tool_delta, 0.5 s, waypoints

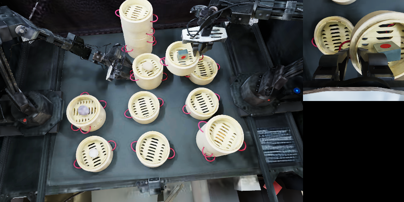R 170 608 440, -2 100 -1, -100 -2 -5, 13. L -100 753 440, 85 51 -15, 17 1 99, 42. Camera 778, -2 93 37, 100 2 0

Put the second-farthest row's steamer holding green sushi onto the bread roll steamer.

R506615499495498506487 L500500500500500500458
